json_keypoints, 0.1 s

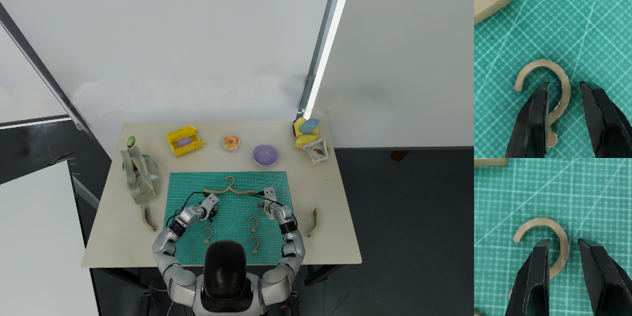R 389 -171 20, 56 4 -83, 8 -100 0, 23. L 361 82 16, 41 -40 -82, -70 -71 0, 25. Camera -107 -23 1179, 55 -1 -84, -1 -100 0
{"right": {"points": [322.5, -176.7, 119.0, 387.7, -150.0, 19.5, 391.2, -192.9, 19.7]}, "left": {"points": [312.2, 130.7, 114.7, 345.2, 66.4, 16.3, 376.6, 98.1, 16.3]}}

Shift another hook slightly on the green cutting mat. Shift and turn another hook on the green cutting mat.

{"right": {"points": [321.2, -177.3, 115.7, 385.6, -151.0, 15.5, 389.2, -193.8, 15.8]}, "left": {"points": [311.6, 130.8, 112.8, 344.6, 67.0, 14.3, 374.9, 97.5, 14.1]}}
